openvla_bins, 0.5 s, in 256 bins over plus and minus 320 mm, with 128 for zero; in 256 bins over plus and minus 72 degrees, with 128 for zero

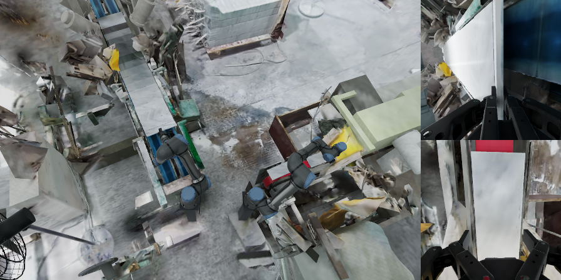R 1021 152 2433, -6 34 94, -35 -89 30, 88. L -477 -90 2582, -37 -45 81, 20 81 55, 10. Camera 2627, 2 -45 -89

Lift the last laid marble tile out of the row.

129 133 140 128 128 127 255 130 123 113 131 128 129 0
